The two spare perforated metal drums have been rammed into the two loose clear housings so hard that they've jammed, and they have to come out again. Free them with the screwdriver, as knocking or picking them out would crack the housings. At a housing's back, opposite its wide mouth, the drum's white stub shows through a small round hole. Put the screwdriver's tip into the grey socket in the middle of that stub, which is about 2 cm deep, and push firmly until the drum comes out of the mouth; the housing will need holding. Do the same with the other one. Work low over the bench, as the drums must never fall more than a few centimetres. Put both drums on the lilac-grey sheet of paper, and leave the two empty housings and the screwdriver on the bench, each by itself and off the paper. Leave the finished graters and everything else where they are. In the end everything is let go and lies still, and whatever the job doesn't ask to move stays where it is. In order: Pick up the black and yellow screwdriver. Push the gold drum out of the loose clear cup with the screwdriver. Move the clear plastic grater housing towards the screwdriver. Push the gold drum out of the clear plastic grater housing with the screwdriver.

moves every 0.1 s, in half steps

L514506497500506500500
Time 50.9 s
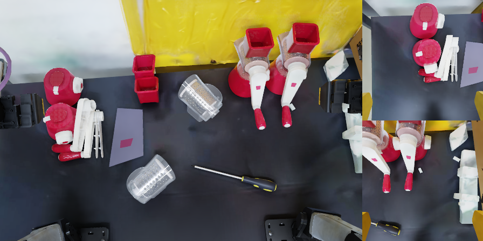C571 R590664322498588548600500503093 L412668314497590544600501505093

L530510494500512502500
L555520489500520502500
L575518484502528504500
L575512482506528504500
L573510482506528504492
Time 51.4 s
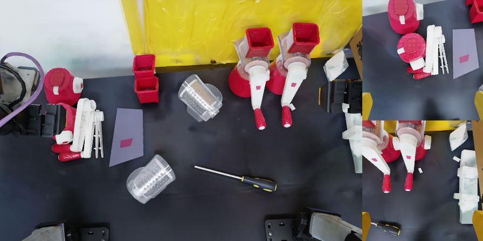C571 R590664322498588548600500503093 L425674311504591540599502487092

L573514482506526502492
L577520482504526502500
L551510489506516500500
L551508489506516500500
L557510489508518500500
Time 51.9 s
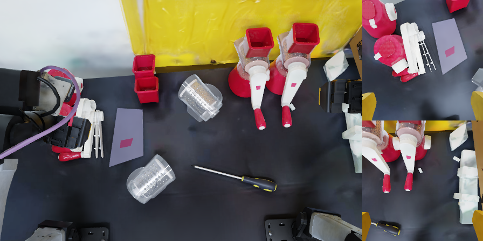C571 R590664322498588548600500503093 L438678308509592538595503469086

L577518482506526502500
L555510487506518500500
L551508491506516500493
L555510491506516500493
L575518484504524500500
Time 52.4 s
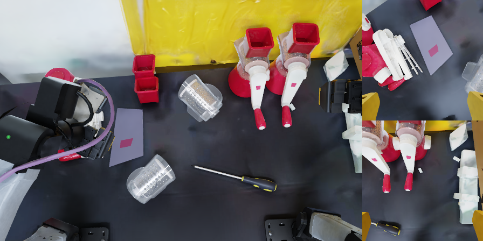C571 R590664322498588548600500503093 L451683305515592536588505452079

L555514489504516498500
L552514493504516500500
L558518493502518500500
L579526489502526502500
L558524493500518500500
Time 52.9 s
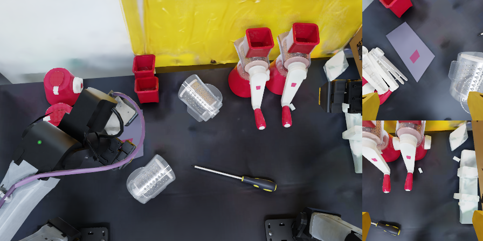C571 R590664322498588548600500503093 L465686301520592533577506437079

L556524495500516500493
L562522494500518500493
L579528489500526502500
L561524492500520502500
L558522493500518502500
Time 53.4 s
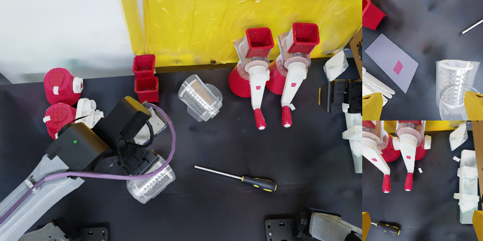C571 R590664322498588548600500503093 L477691299524593528567506426073

L563522492502522500500
L579528489500528502500
L562520494502522500500
L564516494502524500493
L573512492504528498493
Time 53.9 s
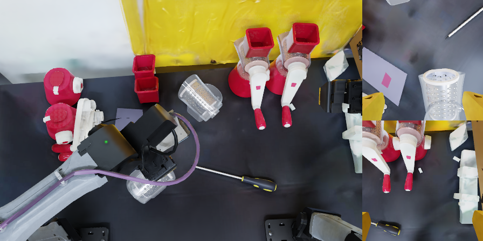C571 R590664322498588548600500503093 L487696297525594524557506418070

L589516487502534498500
L570506494504526496500
L572502496504526496500
L579500493502530494500
L597508488502536496500
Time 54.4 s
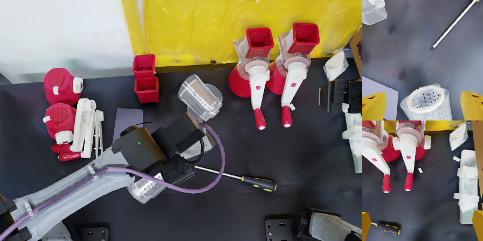C571 R590664322498588548600500503093 L499701295526595520543507410066

L573506488500528496500
L573508486498530496492
L579506485498532496492
L597510482498538496500
L575510480496532496500
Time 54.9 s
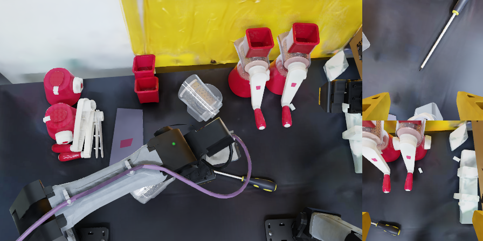C571 R590664322498588548600500503093 L513705293527595516526508404059

L571510478496532496500
L575510478496532496500
L593514477496538496500
L572512476494532498500
L568516474494532500493
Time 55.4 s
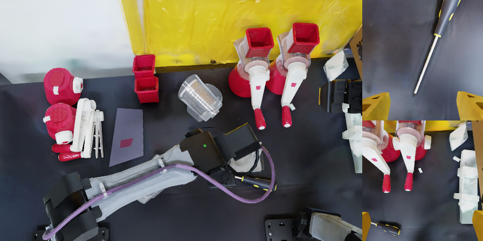C571 R590664322498588548600500503093 L528710290529595510507508401057

L572514474494534500493
L586518471494538502500
L558520467492532504500
L548528465492532508500
L548530465491534510500
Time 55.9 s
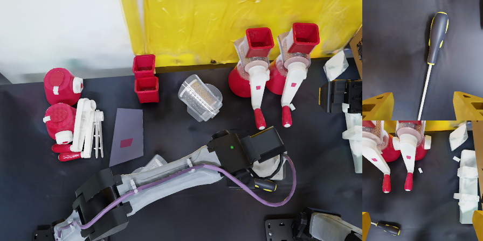C571 R590664322498588548600500503093 L540713289532595506492509401052

L562528468491534510500
L552542463489530511495
L528548464489524515495
L510548467487520515500
L506540472489516513500
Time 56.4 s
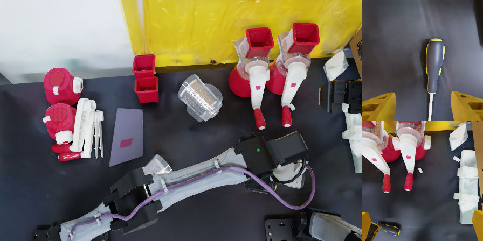C571 R590664322498588548600500503093 L553719287530595502479508403048

L506534474489514511500
L502524474489512509500
L500522474489510509500
L496524474489508509500
L497528476489506509500
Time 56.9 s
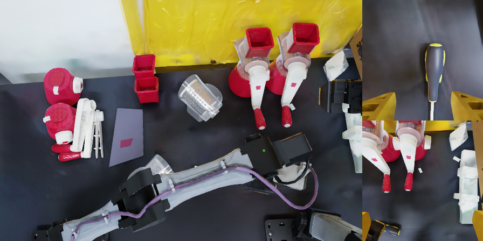C571 R590664322499588548600500503093 L555722287529596500475507403048

L495530476489506511500
L497532476489506511500
L495526478489506509500
L491520477489506509500
L489514477490506507500
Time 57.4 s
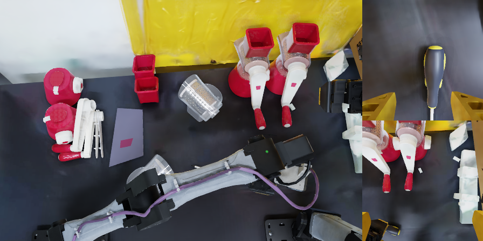C571 R590664322499588548600500503093 L556725287527596499475506403048

L489512477492506508500
L489514477492506508500
L489514479492506508500
L491514481492504508500
L493512486494504506500
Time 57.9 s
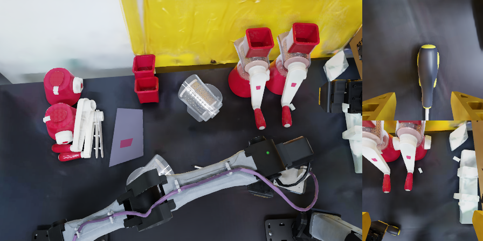C571 R590664322499588548600500503093 L555726285525597497473504404048

L496506492
hold
L500496500
L502496502
hold
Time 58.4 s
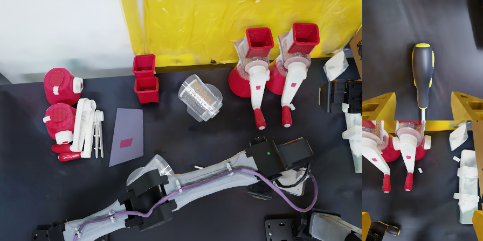C571 R590664322499588548600500503093 L555727284523597494472501404048

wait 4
L502508500
L504514500
L508530498
L510544499
L510548497
L510552497
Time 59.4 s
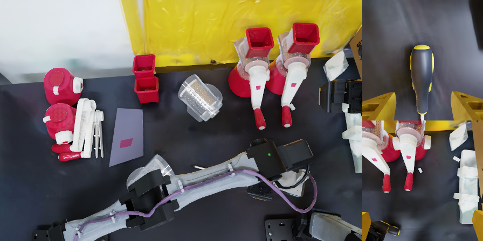C571 R590664322499588548600500503093 L555730283522597494472501404048

L512546499
L514540501
L514536501
L512536501
L508530500
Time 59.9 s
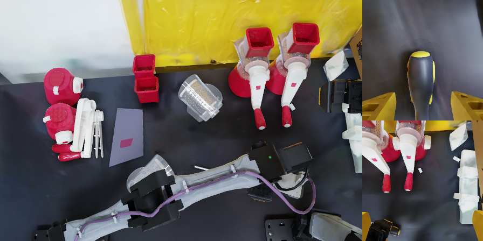C571 R590664322499588548600500503093 L556735283522597494471501404048

L508532500
L508532500
L508532500
L506528500
L504524500
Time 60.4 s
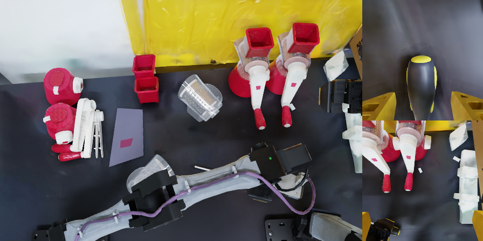C571 R590664322499588548600500503093 L557737283523597494471501404048

L504520500
L504520500
L504518500
L504516500
L502510500
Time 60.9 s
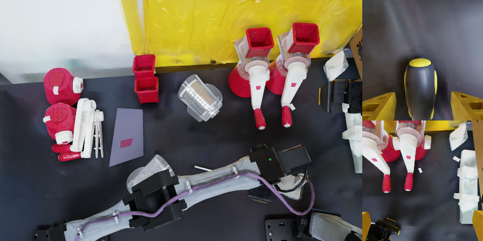C571 R590664322499588548600500503093 L557739283523597494471501404048

L502504502
hold
hold
hold
hold
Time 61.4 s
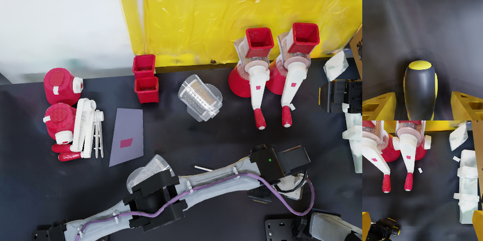C571 R590664322499588548600500503093 L557740282523597494472501404048

hold
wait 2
L500498502500502500460
L500498502500502500460
L500498502500502500473
L500498502500502500474
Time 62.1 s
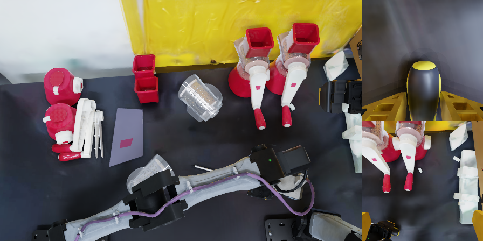C571 R590664322499588548600500503093 L557740283523597494472501404027

L500498502500500500474
hold
R498500500 L500482500500500498490
R494502498500498500500 L500464500502500496490
R490502495500494498500 L498436508503498490490
R484504495500492498500 L495408516505494486490
R484504493500492498500 L493390520505492482490
R484502491500492496500 L486368533507486478490
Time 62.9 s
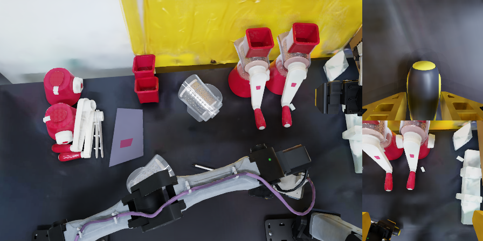C571 R588665322497588547600500506093 L558736283525597495472502404027

R485500489502490496500 L475358547509478477490
R485500489502490496500 L471360556510474475490
R491498489502492496500 L475390547509478479490
R490498491502492496500 L479398547509478477490
R488500491502490494500 L479400547512476473490
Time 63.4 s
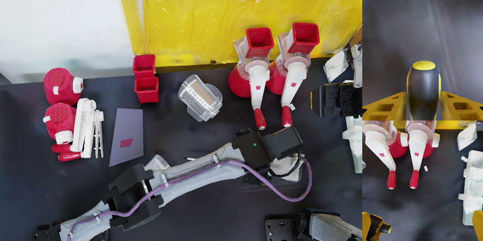C571 R585665321495589546600500510093 L552722291532595501484506402027

R485502489502488494500 L475388555512474471490
R489500489502490494500 L483390549512478471490
R490498491504490494500 L487380555514476467490
R490498491504490494500 L479384553516476465490
R486500491504488494500 L469384554516474465490
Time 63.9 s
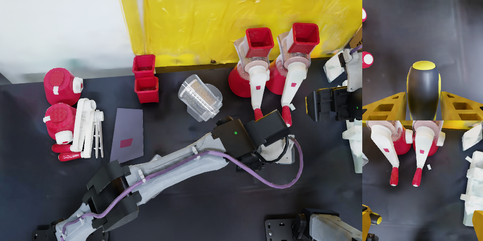C571 R583666319494589546599499515093 L547711298540591508497511401027

R490498493504490494500 L477394547514478469490
R486500493504488494500 L479386551516478465490
R484500493504486492500 L475384551518476465490
R479502491504484492500 L463380552518474463490
R484500493504488492500 L471390546518478467490
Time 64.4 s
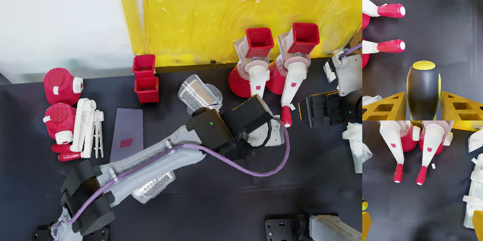C571 R579667318493589545598497521093 L541702305547587517509514401028

R481500491504484492500 L469384548520478463490
R473502488504480492500 L465386548520476463490
R467504486505476490500 L457386548520476463490
R455508481507470488500 L453376551522474459490
R447510477507466486500 L451370553525474457490
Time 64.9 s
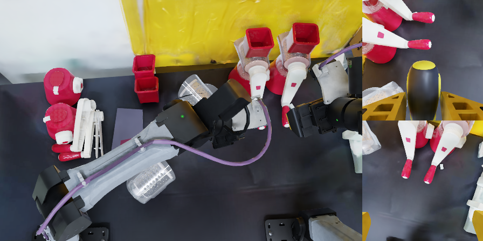C571 R571669315489589543593494536093 L533689313554579529524519405028

R455508481507470488500 L461382542522478461490
R451508481507468488500 L460382540522478461490
R445510481507464486500 L454384539524476461490
R453508483507470488500 L460400532522480465490
R451508481507468488500 L452392535524478463490
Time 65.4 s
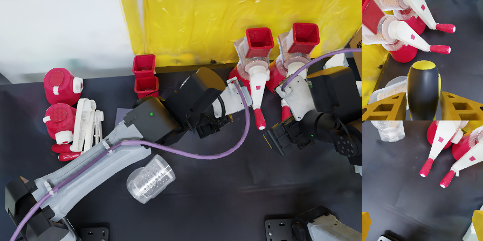C571 R558672310485590540582488557093 L525679320559570540537521410028

R445510479507464486500 L450384535526478461490
R457508483507470488500 L458396528522482465490
R451510481507468488500 L452388527524480463490
R447512483507466486500 L448386529526478461490
R455512487507470488500 L455402521524482467490
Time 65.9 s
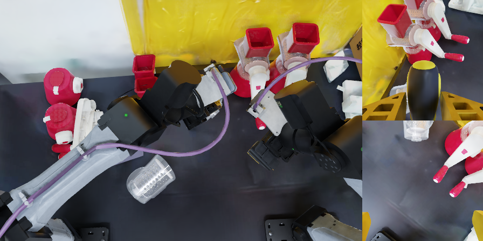C571 R547673304481590538565483574093 L517671324562561550548521415028

R449516487505468486500 L448394525526480465490
R445520487505466484500 L442388525528478462490
R451518489503470486500 L451400519526482465490
R447518487503468488500 L443392519528480464490
R441518487505464486500 L441386519530480462490
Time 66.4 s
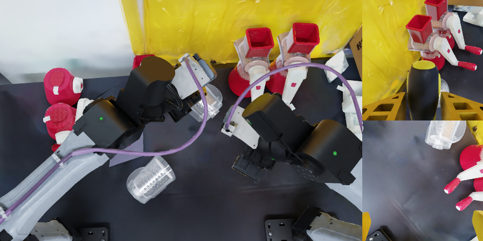C571 R537676300479592534550479584093 L509664328562552559557521421028

R451514489505470488500 L449400513528482468490
R443514487505466488500 L441394513528480466490
R437510486507464488500 L437388512530480464490
R447504489506468492500 L443402509528482468490
R437502488506464492500 L435394508530480466490
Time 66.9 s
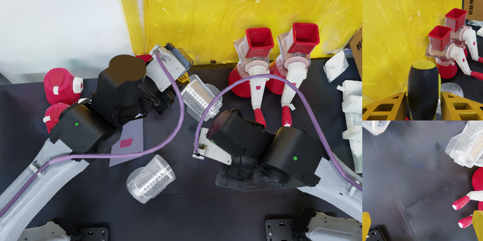C571 R525682294480594528525477594093 L499656331560541569567520429028

R433496488508462494500 L434390504532480464490
R442492491508468496500 L442402503530482468490
R435498484508464494500 L434396502532480466490
R431500484506460492500 L430392500534480464490
R441496489506466494500 L440406498530482470490
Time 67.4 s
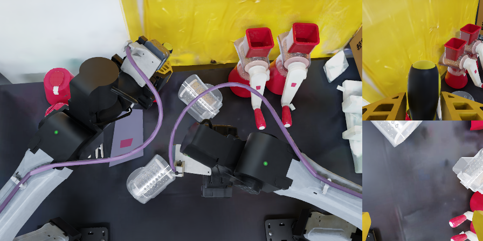C571 R513684290479595525502475597093 L490649334556531577576518438028

R435502484506462492500 L432398496534480468490
R431504480504458492500 L428394494536480466490
R441498483504466494500 L436406492532484470490
R437504480504462492500 L428398490534482468490
R433506476503458490500 L427394486536480466490
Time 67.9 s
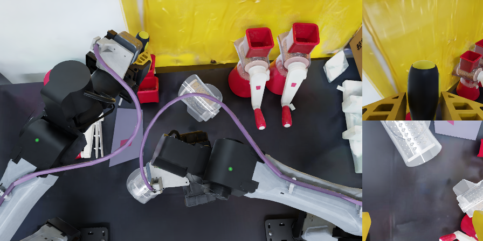C571 R503686286480595522483474595093 L481643335551521583582516446028

R443500479502464492500 L439408484534484470490
R441508475501460490500 L431402480536482470490
R442512473501458486500 L425398480538480468490
R451506475501464488500 L433410480534484472490
R450516469499460484500 L427404476536482470490
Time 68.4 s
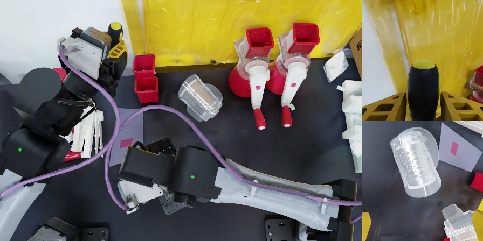C571 R488688282478596520459473587093 L470636336543508590589511457028

R454518469497460482500 L428404472536482470490
R459514474497466486500 L438412472534484474490
R469528478495472482500 L442414469534486474490
R483534483493478480500 L448418469533488476490
R483534487493482480500 L448424469533488478490
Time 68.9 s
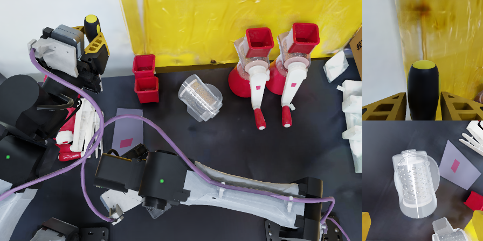C571 R479692280481597517444475579093 L461631337535499594593507465028

R487534485493484482500 L452426469531488480490
R495528484493486484500 L460428466531492482490
R501524486493488486500 L466430466529492484490
R503520488493492486500 L468434466529494484490
R503522490493494486500 L472436466527494486490
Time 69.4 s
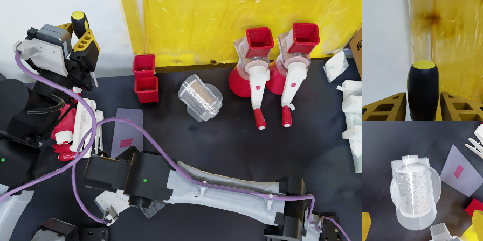C571 R475696280485598516440478577093 L457628337531495595595504469028

R503524490493494486500 L470438466527494486490
R507526490493494486500 L472438466527494486490
R509522490493494486500 L472438466527494486490
R509514490493494488500 L476440467527494488490
R509510490493496490500 L478444467525496487490
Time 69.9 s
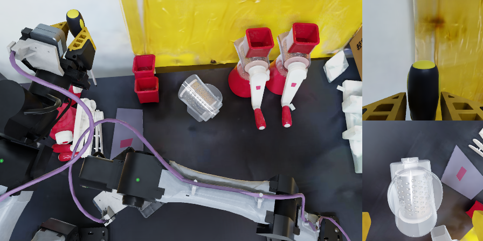C571 R475699280488598515439480576093 L456627337530493595595503470028

R511508489493496490500 L478444467525496489490
R513508491493496490500 L478446467525496489490
R513508491493496490500 L480444465525496489490
R511510491494496492500 L484446469523496489490
R510506493496498494500 L489454479519498491490
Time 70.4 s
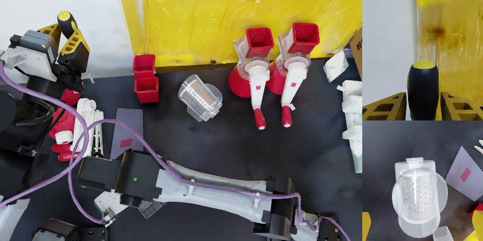C571 R475699279490599513437484576093 L454622333529485595596502471028

R506502496 L494472492512498495490
R504502498 L498492500
L500502504
L500506504
L500504504
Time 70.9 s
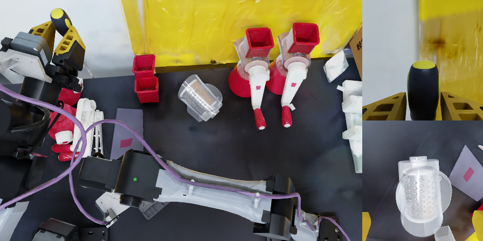C571 R476700278492599512437486576093 L453619332527480594596501472028

L502504504
L502504502
L502504502
L502504502
L502504502
L502504502
L502504502
R498506502 L502504502
R498512502500500498500 L502504502
R500528504498500494500 L502504502
R500544506498500492500 L502504502
R500558508497500488500 L502504502
R496564508497500488500
R494564508497500490500
R495562510497500490500
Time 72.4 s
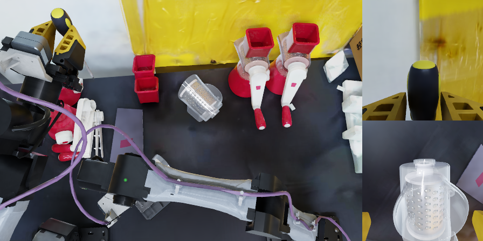C571 R476709278500599510435492576093 L453620333527481594596501472028

R497560510497500490500
R495554512498500492500
R497546512498500494500
R499538512498502494500
R499534512
